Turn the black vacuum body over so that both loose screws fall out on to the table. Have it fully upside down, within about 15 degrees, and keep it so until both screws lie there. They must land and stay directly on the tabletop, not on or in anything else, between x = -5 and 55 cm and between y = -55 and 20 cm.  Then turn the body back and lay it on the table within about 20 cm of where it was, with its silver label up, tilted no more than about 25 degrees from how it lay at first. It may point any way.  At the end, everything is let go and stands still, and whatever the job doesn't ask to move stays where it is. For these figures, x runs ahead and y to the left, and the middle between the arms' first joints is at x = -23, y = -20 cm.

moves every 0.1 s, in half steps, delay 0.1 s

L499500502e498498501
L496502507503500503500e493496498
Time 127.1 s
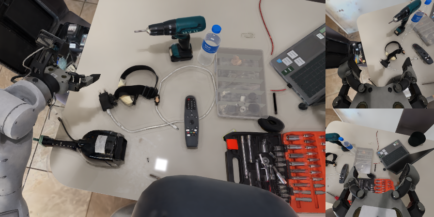C573 R619646322499560580600499503121e623660213 L444670335539555574588502452121e399683231

L493506512503500505500e486490495
L490512517504502509500e480484495
L485516523507504513500e473478493
L482522525510504514500e468472490
L480526528510506516500e464466489
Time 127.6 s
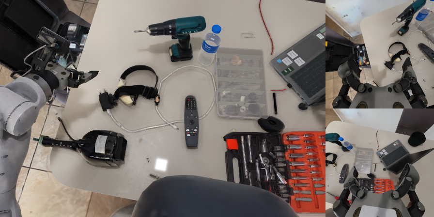C573 R619646322499560580600499503121e623660213 L442671340537553577587511451121e394679230

L480530528509508518500e461460492
L478534526509510520500e459452494
L481540524510514522500e457446495
L480546520509518525500e458440497
L481552513507520525500e460436498
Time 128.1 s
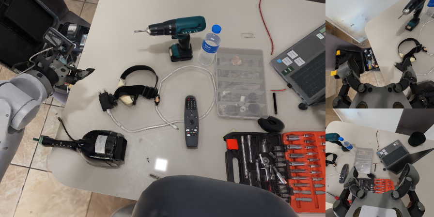C573 R619646322499560580600499503121e623660213 L438678347536550579577531445121e384668228

L481556505506522523500e463432500
L482562496504528524500e466428503
L480568487500530525500e471424508
L475570478496530524500e476420512
L475572467491534521500e482418517
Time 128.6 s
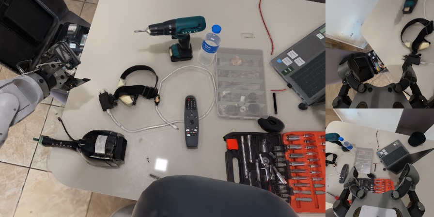C573 R619646322499560580600499503121e623660213 L434691347545553572554548431121e376650229

L470570458489534520500e487418520
L462566450486532518500e494420522
L459562440482534517500e499422527
L455556438479532516500e506424531
L450548435477528514500e511428534
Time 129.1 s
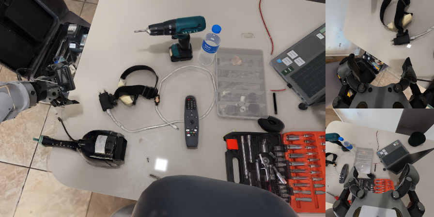C573 R619646322499560580600499503121e623660213 L428706334556567549521545413121e374630235

L447538433474526513500e516432535
L445526434474524511500e520438536
L444516438474522511500e524444535
L446508444474518511500e526450535
L452498451475514509500e528454534
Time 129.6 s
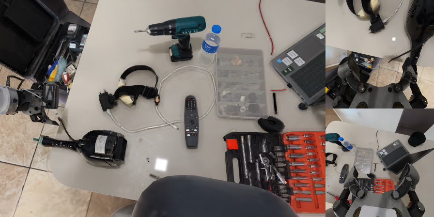C573 R619646322499560580600499503121e623660213 L416712318558579519497525403121e378614243

L457494455477512508500e527460532
L461490461479510508500e526466528
L467488469481508507500e526472526
L471488477483504507500e523478523
L478488481487504506500e517484518
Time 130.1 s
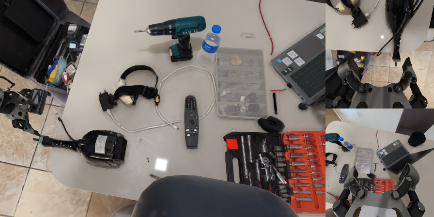C573 R619646322499560580600499503121e623660213 L407709308555584498487506401121e384605251

L484492488491502504500e513488511
L490496494e508494508
L495498497e503498503
L498500499
hold
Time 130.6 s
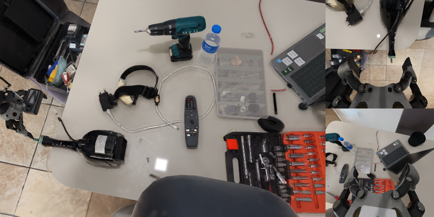C573 R619646322499560580600499503121e623660213 L404708305552585492485500401121e387602253

hold
hold
L495518483500502500467
L493536465500502500467
L492544455498500499479
L494538460e498504499
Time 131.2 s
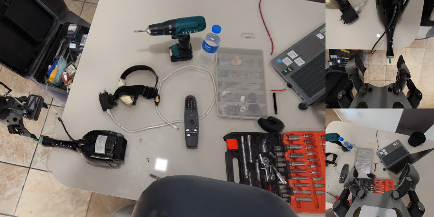C573 R619646322499560580600499503121e623660213 L403712301552585492485500401090e386603252

L493532467e501502502
L494526469
L496522476
L497518482
L498514486
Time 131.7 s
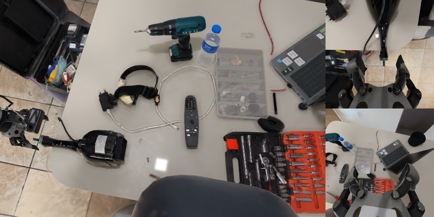C573 R619646322499560580600499503121e623660213 L402719294553584492485500401088e385605251

L499512488
L499510488
L499510488
L499512488
L499510490
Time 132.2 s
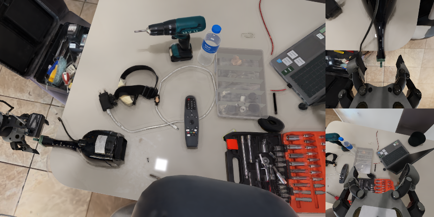C573 R619646322499560580600499503121e623660213 L402722292553584492485500401088e384606251

L498506494
hold
hold
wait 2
L518518497503500510500
L532532496503498518500
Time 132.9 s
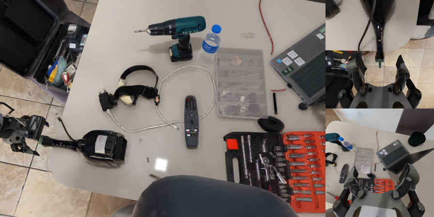C573 R619646322499560580600499503121e623660213 L401724291551586492485500401088e383606250

L538524494501500512500
L528520497502500508494
L522520498502500508494
L521518494500500506487
L518516497500500506487
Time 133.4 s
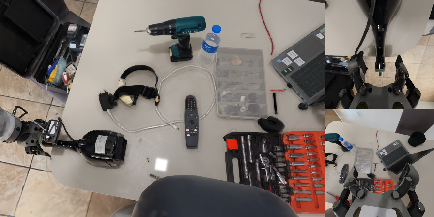C573 R619646322499560580600499503121e623660213 L407730290541591494486500401081e384606251

L512512497501500504488
L510508497501500502494
L508510498
L510512497
L507512496499500502500
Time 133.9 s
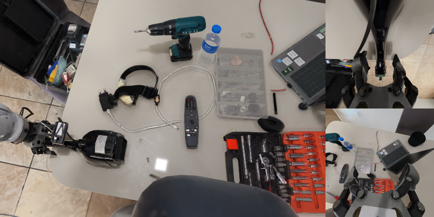C573 R619646322499560580600499503121e623660213 L410733290538592495486500401068e384607252

L506510498
L506506498500500500494
L504502499500500500494
L502500499500500500487
L501500498500500500487
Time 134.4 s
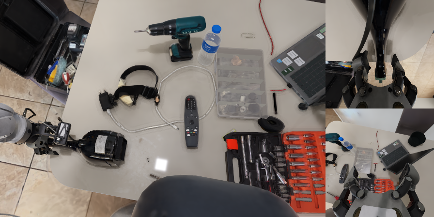C573 R619646322499560580600499503121e623660213 L410735290537593495486500401061e384609252

L501500498500500500487
L502500499500500500487
L502500499500500500487
L502500499500500500487
L500500500500500500487
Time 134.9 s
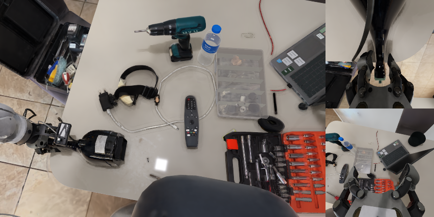C573 R619646322499560580600499503121e623660213 L411735290537593495486500401037e384608252

L500500500500500500487
L500500500500500500487
L500500500500500500487
L500500500500500500494
L500500500500500500494
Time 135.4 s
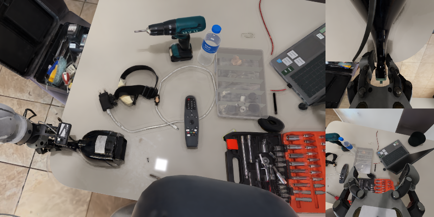C573 R619646322499560580600499503121e623660213 L411735290537593495486500401029e384609252

L500500500500500500494
L500500500500500500504
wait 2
L484500502
L469500506
L443500513501502502500
L426502516
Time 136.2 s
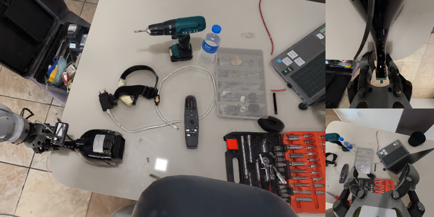C573 R619646322499560580600499503121e623660213 L408734290538592494485500401027e384609252

L431504512501500502504
L440504510
L446504508501500504504
L500500500500500500500
L500500500500500500504
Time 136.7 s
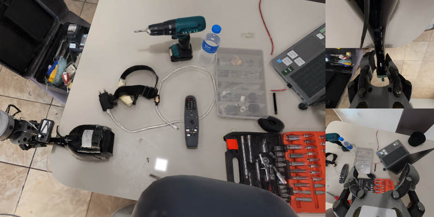C573 R619646322499560580600499503121e623660213 L397734293538592494484500401025e383611252

L513496494498504492500
L527500491498504492500
L523502494
L514502492
L511502493
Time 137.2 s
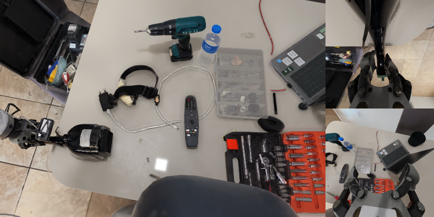C573 R619646322499560580600499503121e623660213 L397733293538592494483500401024e383611252

L511502493
L510502491
L510502491
L497502495
L480502495
L468504498
L459504502501500502504
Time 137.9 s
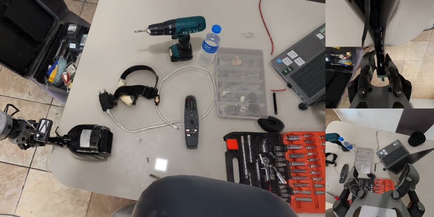C573 R619646322499560580600499503121e623660213 L397733293540591493483500401023e383611252

L471504501501498502534
L485502500501498502535
L498502499500500500524
L498500501500500500506
hold
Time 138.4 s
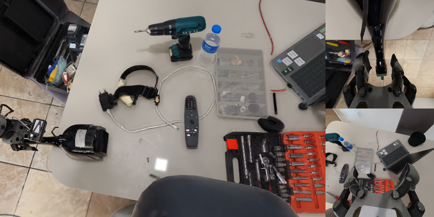C573 R619646322499560580600499503121e623660213 L392734293540592494483500401057e383613252

hold
hold
L484508500500496500512
L469516502500494500512
L468516502499494502507
L480518501499494502500
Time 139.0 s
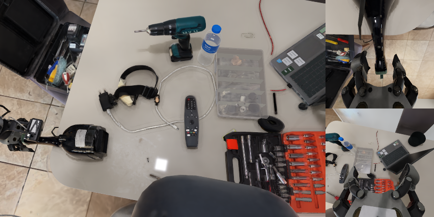C573 R619646322499560580600499503121e623660213 L388736293539592495486500401068e382615252

L488518501
L491518498
L492514500
L494512502500498500500
L494512502
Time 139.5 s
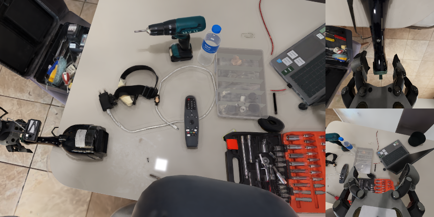C573 R619646322499560580600499503121e623660213 L385740293539592495488500401068e382618253

L494512502
L494510500500498500500
L498504501
hold
hold
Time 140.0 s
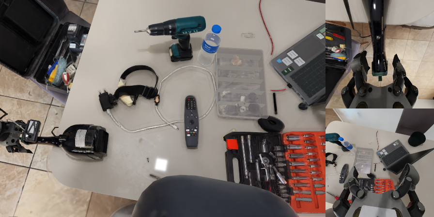C573 R619646322499560580600499503121e623660213 L384742293539592496490500401068e382620254

hold
L499500502501496502494
L497500505501494504494
L499500502501498502487
L500500500500500500487
L500500500500500500487
L498500501500500500487
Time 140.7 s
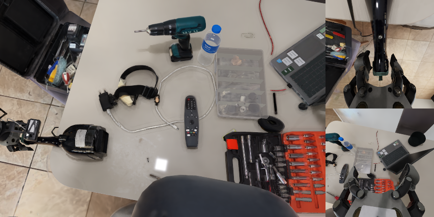C573 R619646322499560580600499503121e623660213 L384742294538592497492500400052e382620254

L498500501500500500487
L498500501500500500487
L500500500500500500487
L500500500500500500494
L500500500500500500494
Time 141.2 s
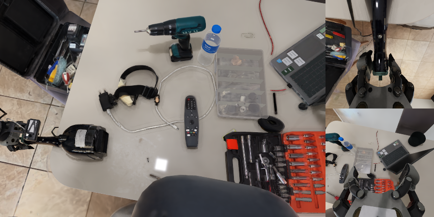C573 R619646322499560580600499503121e623660213 L384742294538592497492500400041e382620253

L500478500499500498494
L501456502498500494504
L504424507499500488500
L504400509500502485500
L512390513502504485500
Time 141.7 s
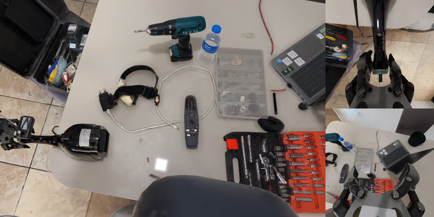C573 R619646322499560580600499503121e623660213 L384731293544590495491499400042e382614251

L521388515500504485500
L536392511498504486500
L545398507501504487500
L560404501500504485500
L570408498498502484500
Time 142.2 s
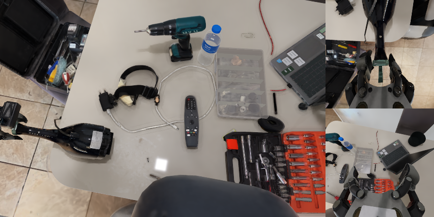C573 R619646322499560580600499503121e623660213 L393704295555583493487500401043e386599249

L579416494498502484500
L584422490500500484500
L592428488499500482500
L596434487497500480500e532454489
L586448488497502482500e531464498
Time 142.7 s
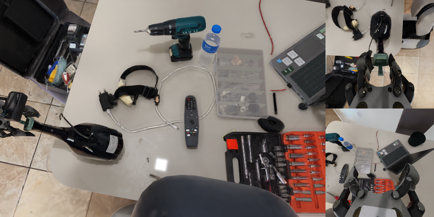C573 R619646322499560580600499503121e623660213 L413684293566574491487500401043e392586244

L571462487498502484500
L568464490498500484500
L544478495497500490500
L546480494500500492500
L560476492499500490500e523480500
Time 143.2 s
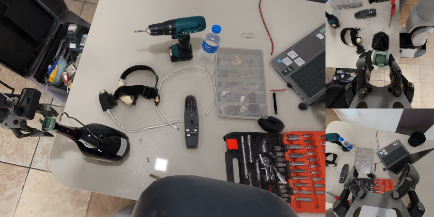C573 R619646322499560580600499503121e623660213 L429676291574566490487500401043e397580243

L573472487498502486500e526478504
L545484490498502492500
L547492490498500492500
L564492491498500492500
L575492486497502490500
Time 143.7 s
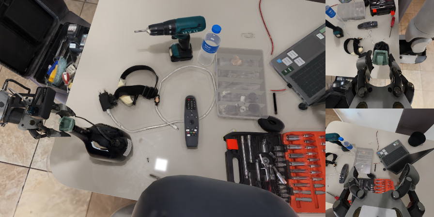C573 R619646322499560580600499503121e623660213 L443671290580559490487500401042e401576243

L544496488
L544498486e528484511
L560498486e538480513
L574498483498502499500
L544500488
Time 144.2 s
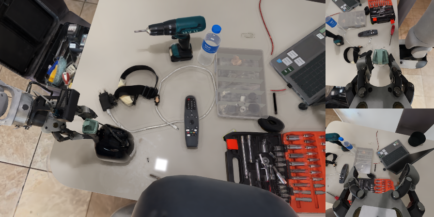C573 R619646322499560580600499503121e623660213 L458670288582557489487500401042e406573245

L545498490
L561496490
L574496484
L546500488
L546504486499502502500
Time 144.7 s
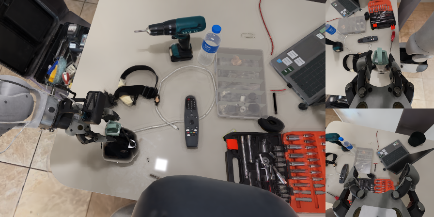C573 R619646322499560580600499503121e623660213 L472669286582556489486500401041e413570246

L561506488
L572508483499502504500
L544506486
L544504486
L561504488501500502500
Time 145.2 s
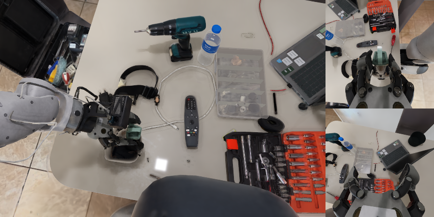C573 R619646322499560580600499503121e623660213 L485670284581558489487500401041e421568248

L574506483501502504500
L546504486
L544508486
L561512488499500502500
L572516483
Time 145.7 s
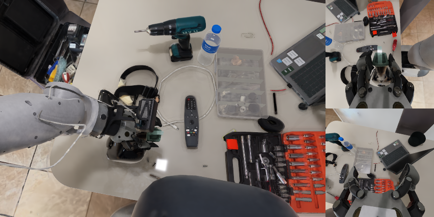C573 R619646322499560580600499503121e623660213 L499671283580560490487501401041e430567251

L543510484
L542516487499502502500
L557524489499500504500
L568528484500502506500
L543518489
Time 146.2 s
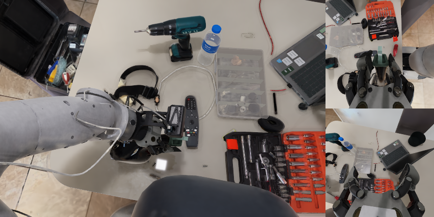C573 R619646322499560580600499503121e623660213 L514676280578562490487500401041e441568255

L541522489499502504500
L552532493
L562538486500502506500
L539524490
L536528488501502504500
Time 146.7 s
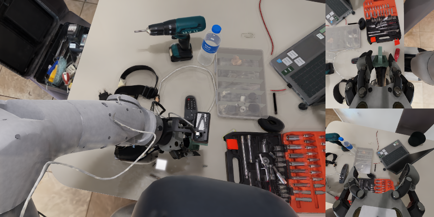C573 R619646322499560580600499503121e623660213 L526683278575566490487500401041e453571259

L545542492502500506500
L555550488500502508500
L533532491
L527532491499500504500
L530538494500500506500
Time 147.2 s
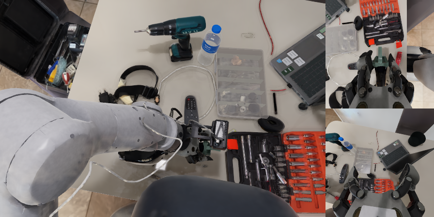C573 R619646322499560580600499503121e623660213 L536692277572569491486500401041e463577262

L530538490500502506500e520530522
L523530494e508526523
L519524495499500502500
L514516496
L511514495499500502500
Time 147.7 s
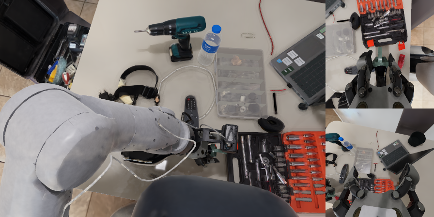C573 R619646322499560580600499503121e623660213 L542699276569572490486500401041e467582266

L510512497e494514516
L510512497501500502500e490514517
L510510497
L508510498
L508510498499500502500
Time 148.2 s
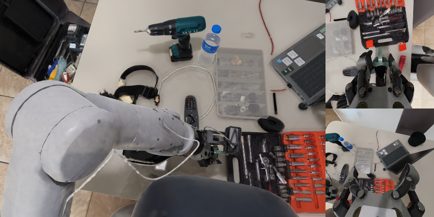C573 R619646322499560580600499503121e623660213 L544703276567573491486500401041e468585268

L508508498
L506504498e490508511
Le489506511
hold
hold
